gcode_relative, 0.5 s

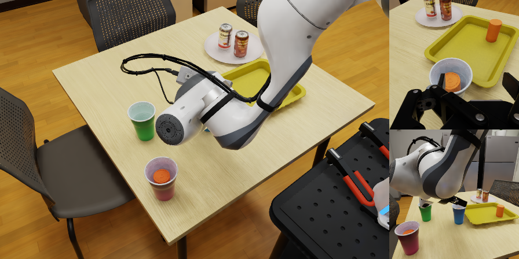R 519 197 162, 41 -75 -52, -88 -47 -3, 88. Camera 2 669 836, 53 -40 -75, -61 -79 -1

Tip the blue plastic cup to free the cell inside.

G91 G1 X6.4 Y9.5 Z-73.1 A-7.8 B-4.2 C18.1 S87.3
